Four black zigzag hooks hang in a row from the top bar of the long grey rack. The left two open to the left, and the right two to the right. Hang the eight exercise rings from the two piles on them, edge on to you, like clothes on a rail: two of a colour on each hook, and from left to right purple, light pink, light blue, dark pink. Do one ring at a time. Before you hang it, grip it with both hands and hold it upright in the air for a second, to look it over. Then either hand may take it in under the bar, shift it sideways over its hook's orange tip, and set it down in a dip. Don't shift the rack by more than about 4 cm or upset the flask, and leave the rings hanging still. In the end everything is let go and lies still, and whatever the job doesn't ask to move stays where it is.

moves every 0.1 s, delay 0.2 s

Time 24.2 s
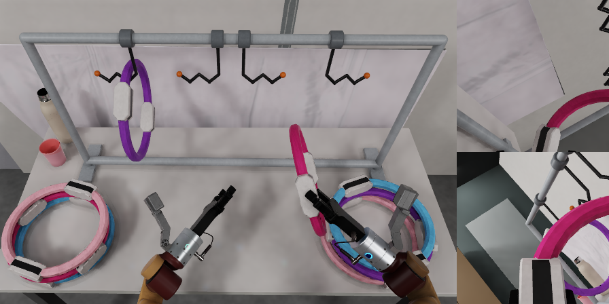C551 R546668360425454547510563577038e610699250 L509709385560490579531412465055e452722253

R495491488506490517490 L533512494493508487500e502500510
R497493492504493512490 L522507497495505491500e493499511
R498495495503496509490 L517507497497504495500
R500496497502498505490 L509503498
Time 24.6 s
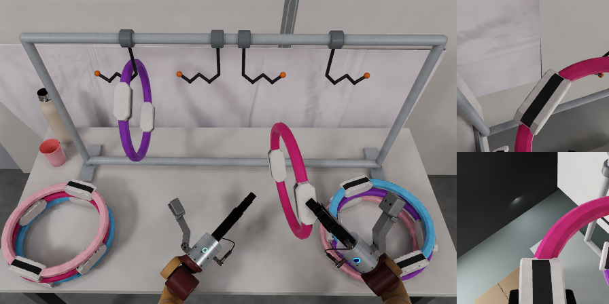C551 R544665355432434533484557581038e604705254 L522714383566484574509405472055e454722256

R500497499 L504501500
R501497500 L502499500
R501497500 L502499500
R501498499 L502499500
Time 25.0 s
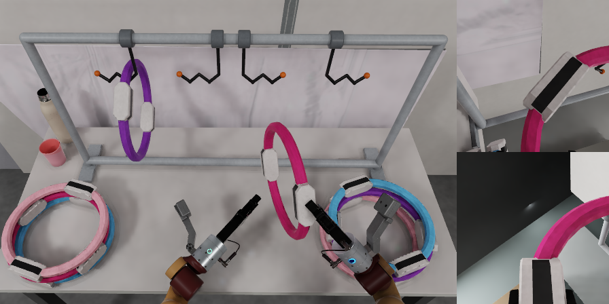C551 R544664354434431531481555581038e602706255 L524715383567484573507404473055e454722258

R501498499 L502499500
L501499500
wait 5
L512500503500499501500
L524501506
L528499508
L524500511e499497522
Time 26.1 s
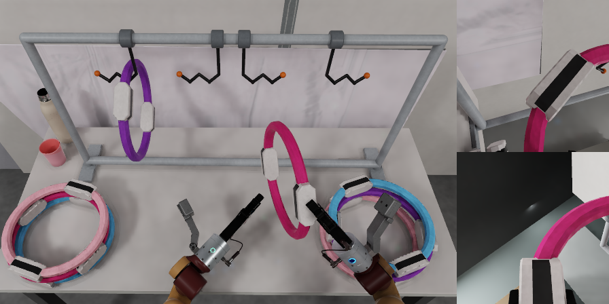C551 R544664354435431531480555581038e602706255 L529714384566484573507404472055e455721260

L517499509e491497521
L512501506
L505501503500500501460
L501501501500499500460
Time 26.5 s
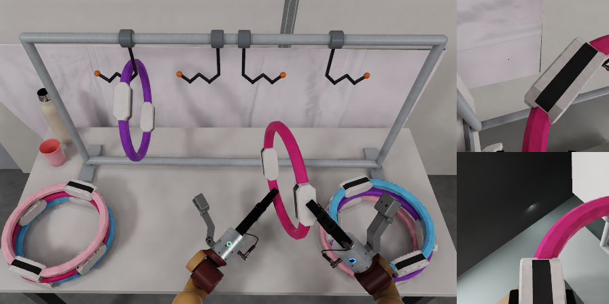C551 R544664354435431531480555581038e602706255 L536714388567484573507404472055e456721266

L499501500500499500460
L500502500500500500475e496500502
L500501499500500500478e496500502
L500501500500500500478
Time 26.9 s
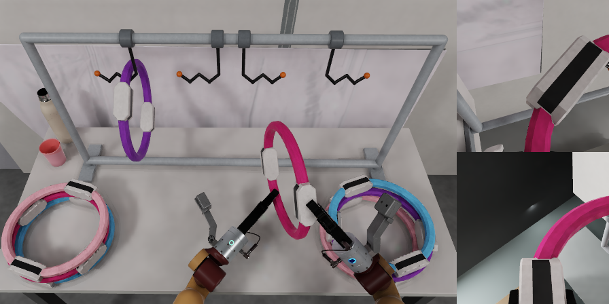C551 R544664354435431531480555581038e602706255 L537714388566484573507404472022e456720267

L499501500500500500478
hold
hold
hold
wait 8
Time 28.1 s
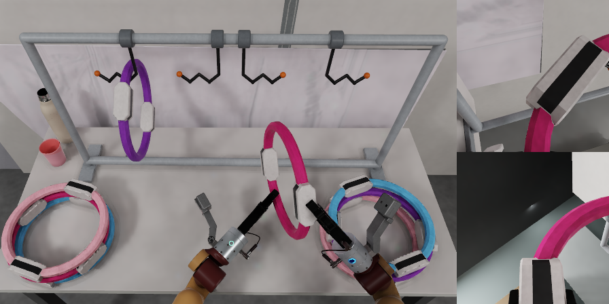C551 R544664354435431531480555581038e602706255 L536714388566484573507404472022e456720268

hold
R500500500500500500522
R500500500500500500522
R500500500500500500519
R499500500500500500505 L501498500
L501498500
L501498500
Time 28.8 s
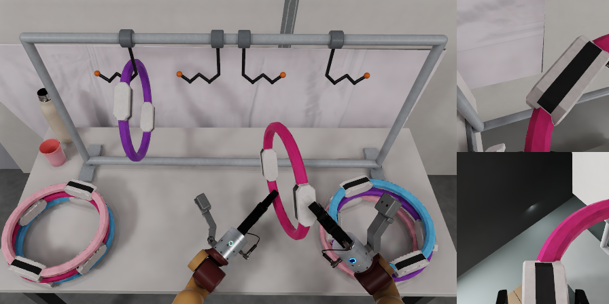C551 R544664354435431531481554582058e602706255 L536715388566484573508404472022e455720268

L501498500
R512505499 L501498500
R526510498
R540518498499505496500
R545524497499509493500
R527525496500516488500
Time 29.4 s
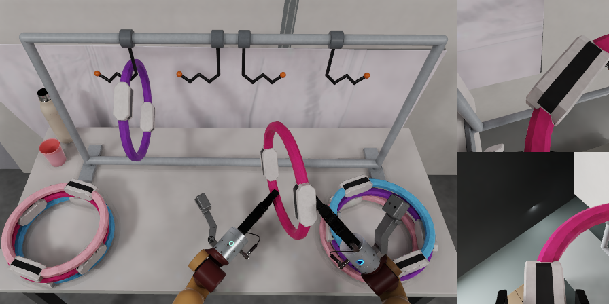C551 R553667353435431532483554582058e604704252 L536714388566484573507404472022e456720268

R506524497501522485500
R492521493502522485500e488501463
R487520491503522486500e482502462
R487517489503523487500
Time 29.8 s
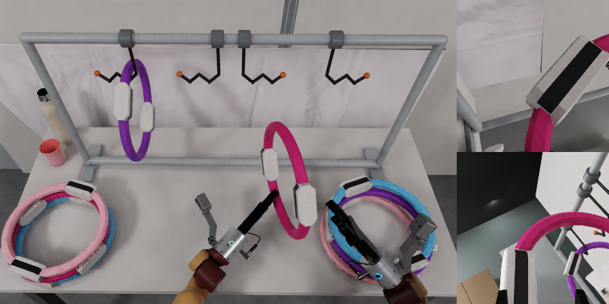C551 R558676353433444549518551584058e605702241 L537714388566484573507404472022e456720268

R486517487503522487500
R487516485503522487500
R488515484502523487500
R490513481502522487500
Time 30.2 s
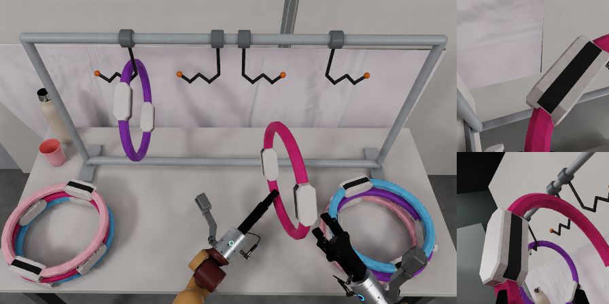C551 R553683349442453567555538574058e597701226 L537714388566484573507404472022e456720268

R490512479502522487500
R492510480502522487500
R494507480502521488500
R496504485502520488500
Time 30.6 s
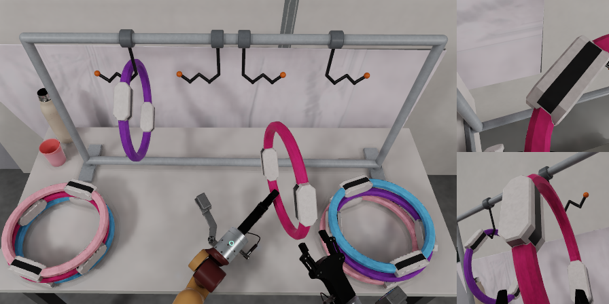C551 R549688342458460581583519552058e585698211 L537714388566484573507404472022e456720268

R497501489501520488500
R496493505501515492500
R495487518501510496500e487511509
R494484525502505498500e508518519
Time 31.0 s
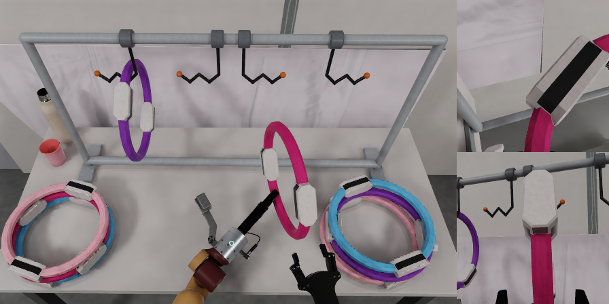C551 R547689339474464590596501529058e570696204 L537714388566484573507404472022e456720268

R491486525
R494490520
R497493514e512510514
R498497507500500500460e512504507
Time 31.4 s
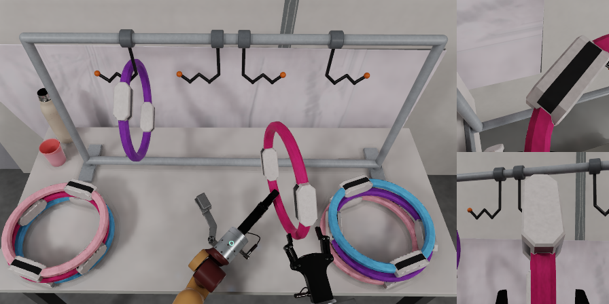C551 R545684348477463590597499524058e569702209 L537714388566484573507404472022e456720268

R497499502500499500460
R499501500500499500460
R500501500500500500472
R499501500500500500479
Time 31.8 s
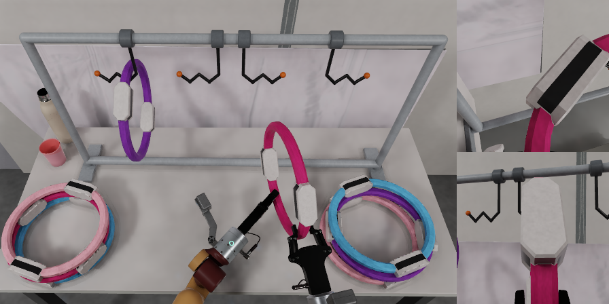C551 R545683350477463590597500524022e571704212 L537714388566484573507404472022e456720268

R499501500499500500479
R499501500499500500479
hold
hold
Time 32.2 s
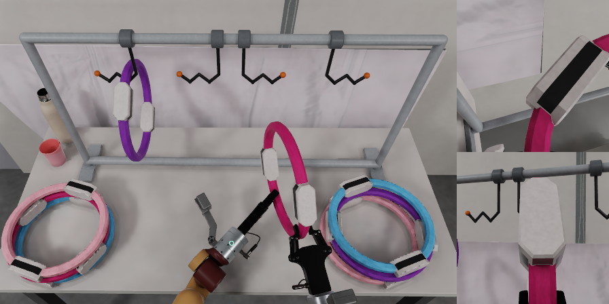C551 R545683350477463590597500524022e571704212 L536714388566484573507404472022e456720268

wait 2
L500500500500500500522
L500500500500500500522
L500500500500500500519
R501497499 L499502500
R501497499 L499502500
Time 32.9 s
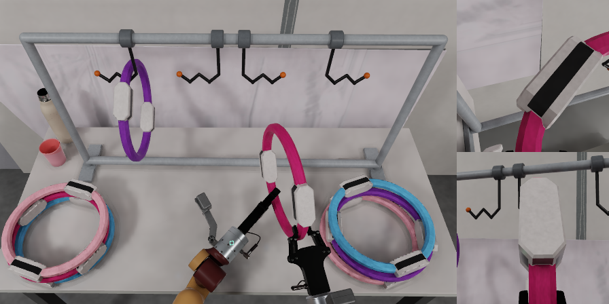C551 R544684350477464591597500524022e571703212 L537714388566483573507404472042e456720268

R501497500 L499502500
R501497500 L499502500
L486503493499500500512
L473504486499500500512
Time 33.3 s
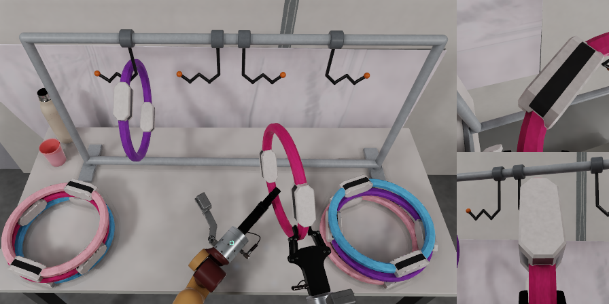C551 R544683350477464590597500524022e571703212 L537714388566483573507404472043e454720266

R512501509499502500490 L454505481500500503508
R523503519497503501490e513508514 L444502479501500505500e452497474
R539503530495506501490e517513523 L437499481503499510500e447492475
R549503537493508501490 L438497482504500513500
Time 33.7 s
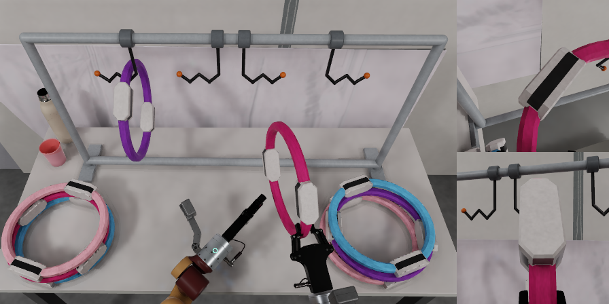C551 R549684353480466592598502522022e572705215 L520715381567485573510405472055e443720259

R555499539492509501490 L438493484504500515500
R555497539492509501490 L437493485504500517500
R555493538493509500490 L437492485505500520500
R555491538493508500490 L437493486506499522500
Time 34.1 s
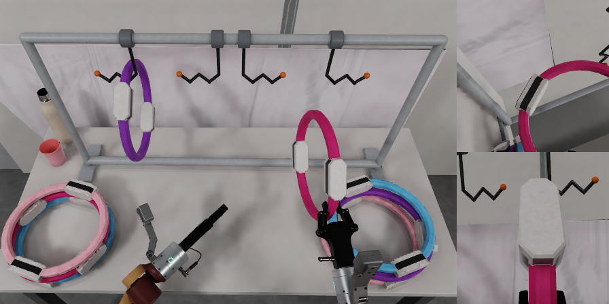C551 R569686370491478597599506510022e578710227 L495713373569496572530410467055e422712249

R554485539493507500490 L437493487506499523500
R553481540493507499490 L437494486505500524500
R544470543494504497490 L436496488505500526500e467458479
R535462546494502497490 L436497489505500527500e474459479
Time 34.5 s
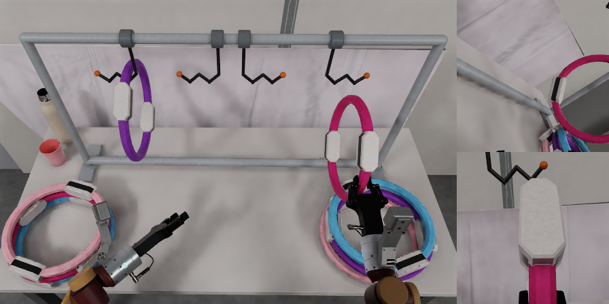C551 R589683386501491600600506500022e585713245 L469710367566514573557428462055e404698240

R522458540496501496490 L435499489504499528500
R514461533497500496490 L435500489503499529500
R507471524498499498490 L436501488502500529500
R505477517499499498490 L435501488502499529500
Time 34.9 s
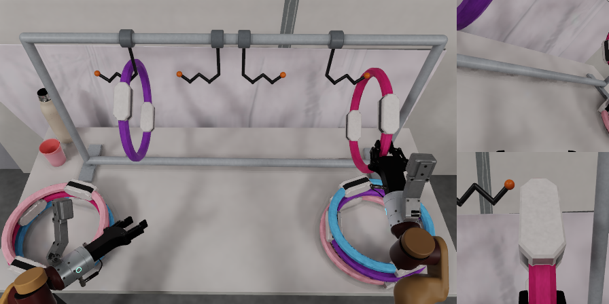C551 R598670402502499600600501498022e593711265 L443709362556536575581458459055e395682232

R501489509 L444500490501499525500
R501496503 L455499490500499520500
L468499493500499514500
L477499494500499510500
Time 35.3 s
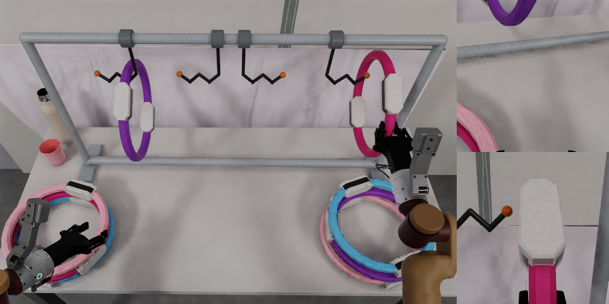C551 R599664406501500600600500499022e596707273 L420709357539553575591491459055e393674226

L488500497499500505500
L497500499
hold
hold
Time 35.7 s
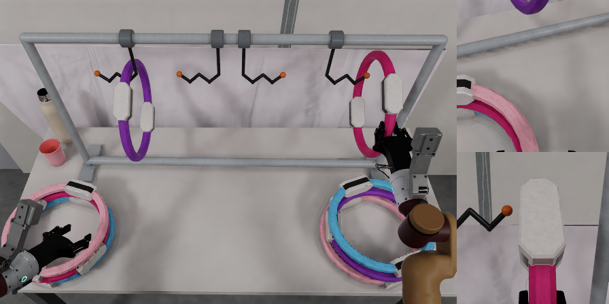C551 R599665407501500600600500499022e596707273 L414709355534557575592499460055e394672224

hold
R489499502 L501512500
R477498504 L502524501501500501500
R461498503 L503527501
R453498502 L503523501500501501500
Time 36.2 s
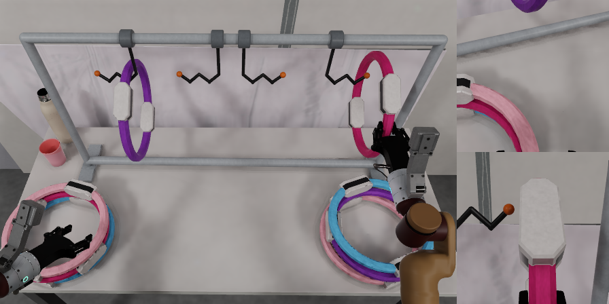C551 R595665407501501600600499499022e594708275 L414713356533557575592500460055e393672224

R449498502 L501512502
R449498502 L500504501
R462507501
R475516500
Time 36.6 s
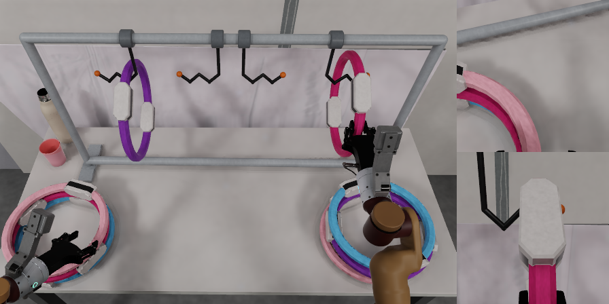C551 R577665407501500600600499499022e587711277 L415719356534557575591500459055e393672225

R490521500
R495522500
R499516500
R500512500
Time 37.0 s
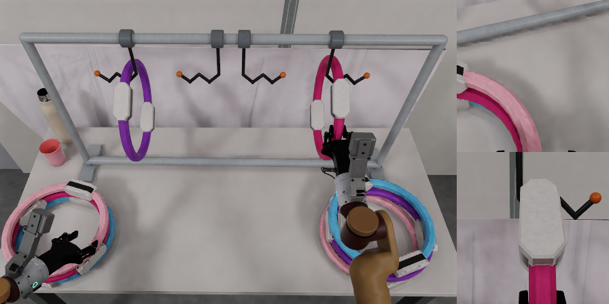C551 R570671407500499600600499500022e584713275 L415719356533557575591500459055e393672225

R500506499
R499504499
R499504500
R499504500
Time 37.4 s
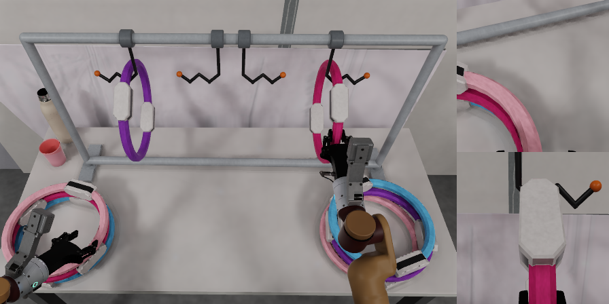C551 R571673407501499600600499499022e583713274 L415719356533557575591501459055e393672225

R499503500
R499503500
R499503500
R499503500
R499503500
R499502500
R499502500
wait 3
R499501500500500500515 L501512502
R499501500500500500515 L502525504498501501500
R500500500500501500513 L501531503497501501500
R504495500 L501528504
R503495500 L500522502
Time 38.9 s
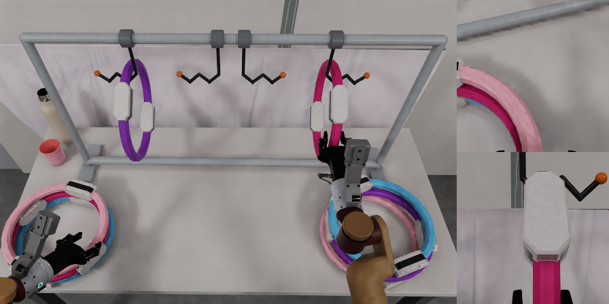C551 R570675407500501600600500500035e583713273 L416726357534558574591501458055e392672228

R502495500 L500516501
R502496490 L499508501500499500460
R500497480 L499503500500499500460
R499502469 L500500500500500500460
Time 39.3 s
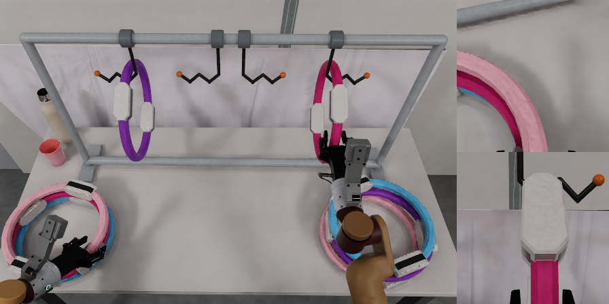C551 R570673406501500600600500499036e583714271 L416733358533558574591501458043e391671231

R499503463 L500500499500500500476
R499503467499500500520 L500500499500500500478
R499503474499500500520 L500500500500500500478
R500503486500500500513 L500500500500500500478
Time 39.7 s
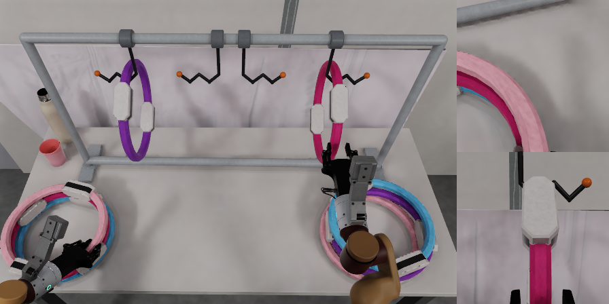C551 R570673393501499600600500499042e584715263 L416733358533558574591501458023e391671231

R501503495
R501502499
hold
hold
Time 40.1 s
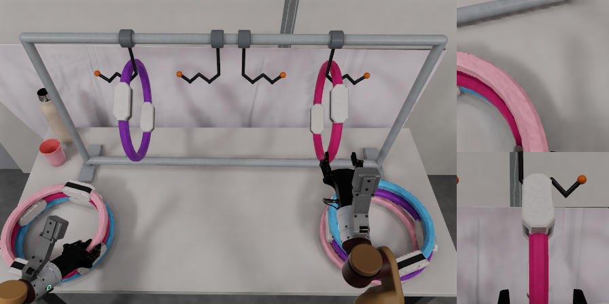C551 R570673390501499600600500499055e583715257 L416733358533558574591501458022e391671230

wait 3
R488508500499497505500 L500485500
R477515501498494510500 L500470500
R463525501497490517500 L515453494502502490490
R454531501497488521500 L530447486503504481490
R450534500496488523500 L538449482503505476490
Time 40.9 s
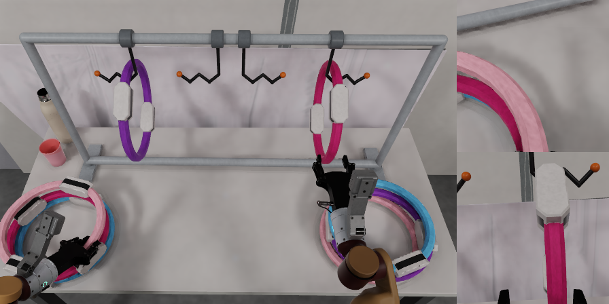C551 R562678390493501600599513507055e579717256 L419722357538556574590496457022e392672228

R450534499495488523500 L542452481504507474490
R452532498495488522500 L542457480503509473490
R452532497495487522500e490501493 L542459482503509473490
R453531495494487522500e496500495 L540462484503510473490
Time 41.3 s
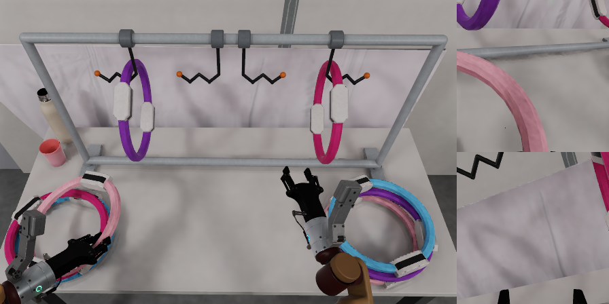C551 R541690388474502596586545522055e570718252 L436703349563533571578465447022e397677221

R454532495493486520500 L541464484503511473490
R455529494493486520500 L537466490503510472490e508521508
R456528494492487521500 L535468493503510472490e508523513
R455528494491487521500e500500505 L530469501503510472490
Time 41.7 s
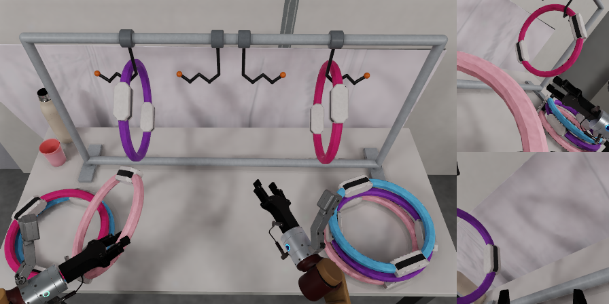C551 R522701385455500589562571532055e567719250 L453688343579501561550443435022e400683222

R455527494491487521500e504500508 L526470507503509472490
R455524494491488519500 L523470514503509472490
R453523495490488520500 L522470517503509471490
R458517496492490518500e496501514 L519473518503508475490
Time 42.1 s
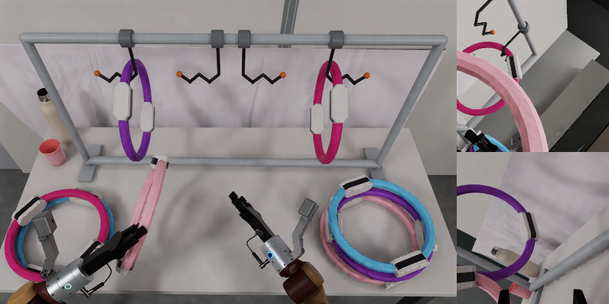C551 R505712382440495580531590529055e565719252 L464675346580465549515433428022e403694232

R465515497493492515500e503500514 L517478517503507480490
R474511497495494509500 L512483514502506486490
R481508498496496506500 L508487510502504489490
R489502500498498504500e504500507 L503493505501502494490
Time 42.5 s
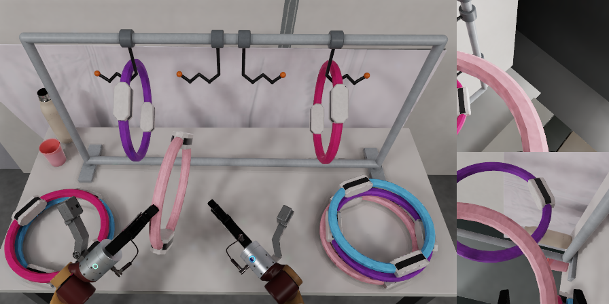C551 R491718379433490573508598521055e563719256 L471667353570441540488435425022e409704245

R495500500e507500505 L501497502
R498501500
hold
hold
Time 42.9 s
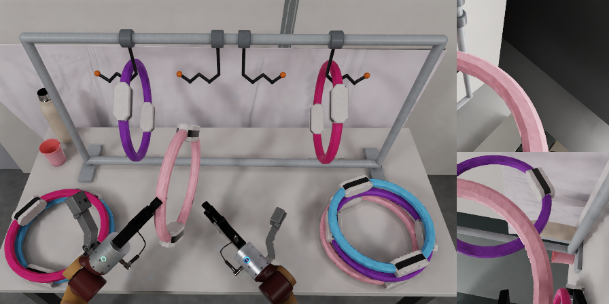C551 R488718379432489572504598519055e562719258 L471665354568437538484437424022e412707248

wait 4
R489501506501500499500
R479502512502501498500
R474498513
R475497512e500498523
R481497509e507497521
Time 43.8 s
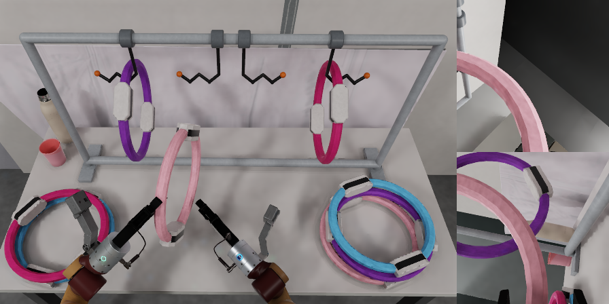C551 R483720382432489573506598520055e561719261 L471665354568437538483437424022e412707249

R486499505
R494499503500500499460
R498499501500500500460
R499499500500500500460
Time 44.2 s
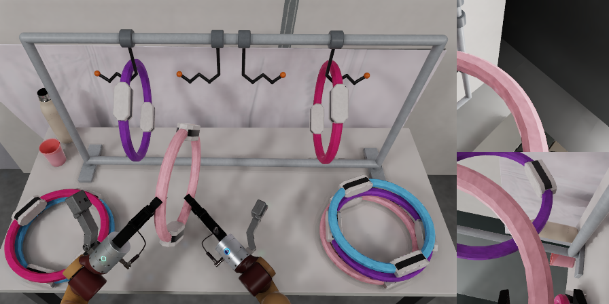C551 R476719385432489573506598520044e560718268 L471665354568437538483437424022e412707249

R499499500500500500475
R499500500500500500478
R499499500500500500478
R499499500500500500478
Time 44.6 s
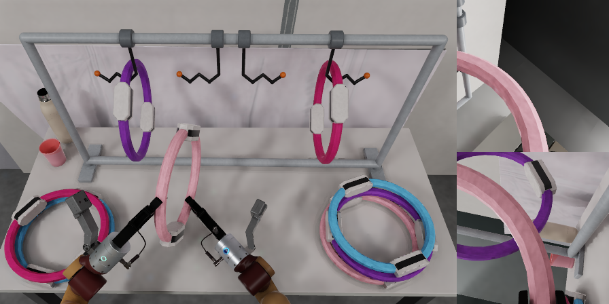C551 R476719385432489573506598521023e560718268 L471665354568437538483437424022e412707249

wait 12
L500500500500500500522
L500500500500500500522
L500501500500500500518
L500502501
L500502501
L500502501
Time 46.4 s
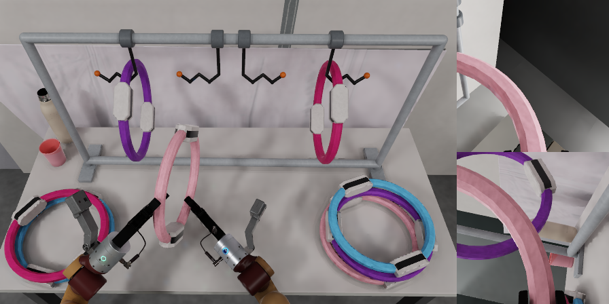C551 R476719385432489573507598520023e560718268 L471664354568436537483437424042e412707249

hold
L487506500500500500513
L474510499501500500513
L461521499502496503508
L454528498503492505500
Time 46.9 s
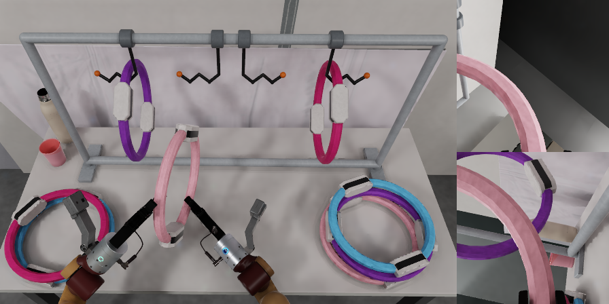C551 R476719385432489573507598521023e560718268 L466666353567436536483438423054e411706247

L471527498504484510500
L492523497505478514500
L506518492505477514500
L510516491505478514500e516504462
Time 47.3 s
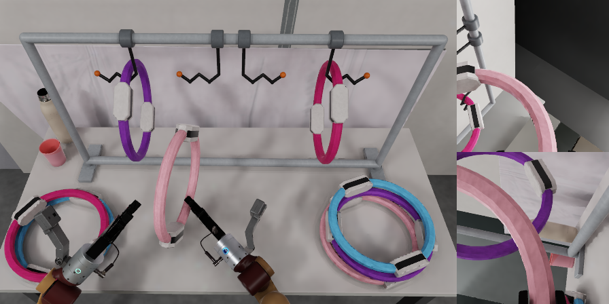C551 R476719385432489573506598521023e560718268 L455676352567443547509443418055e410703240

L512514488505478514500
L511512488505477513500
L511512485504478513500
L510512483504478514500
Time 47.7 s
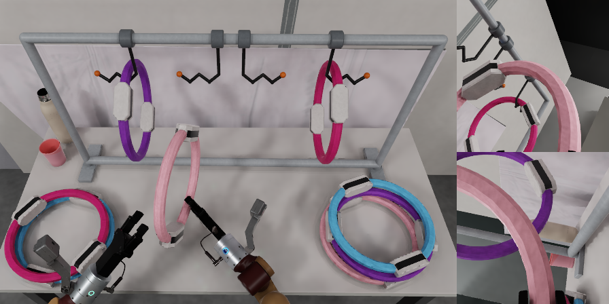C551 R476719385432489573506598521023e560718268 L460683349559454566548455425055e417704225

L509512482504478514500
L508512481504478513500
L507511481504479512500
L506510480504479512500
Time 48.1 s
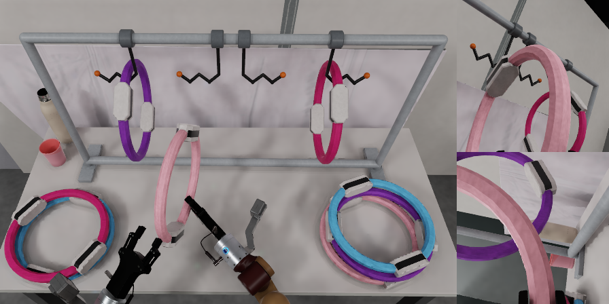C551 R476719385432489573506598520023e560718268 L463688344546461579576471441055e427702212

L505508484504480512500
L504506488504480511500
L506499503503485508500
L508494516502491504500e512513510
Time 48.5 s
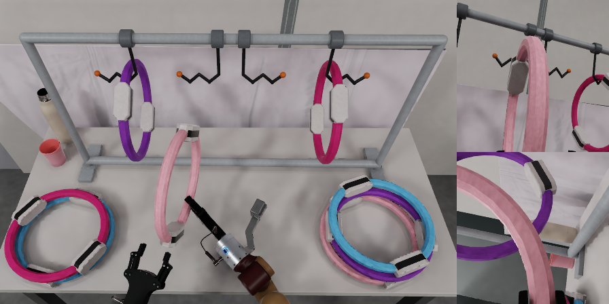C551 R476719385432489573506598520023e560718268 L466692337526463589595495470055e443701202

L507488524502496502500e492518521
L509488525
L506490519
L504492514e489509515
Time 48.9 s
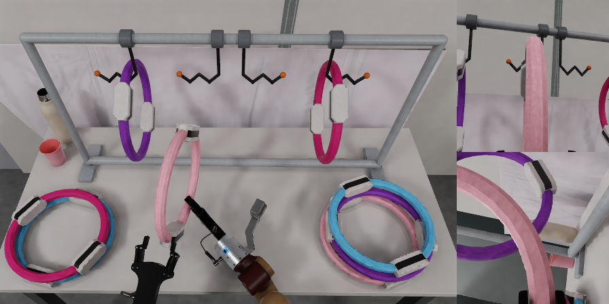C551 R476719385432489573506598520023e560718268 L469689345520463591598499478055e448705205

L502497507500500499460e488504509
L503499502500501500460
L501501500500500500460
L500500500500500500476
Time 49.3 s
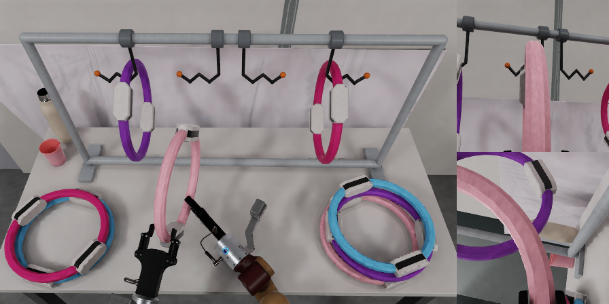C551 R476719385432489573506598521023e560718268 L469687349520462590598499478024e445708210

L500500500500500500479
L500500501500500500479
L500500500500500500479
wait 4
R500501500500500500522
R500501500500500500522
R500501500500500500519
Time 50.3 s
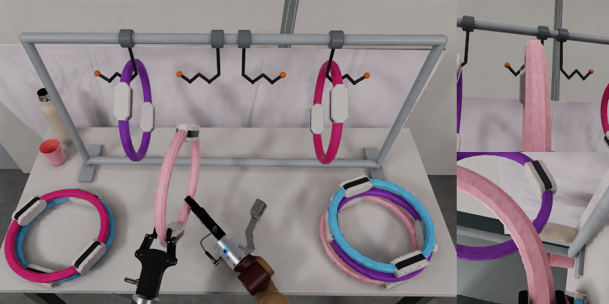C551 R476718385432489573506598521024e560718268 L469687349520462590598499478022e445708210

R500501500500500500505
hold
hold
hold
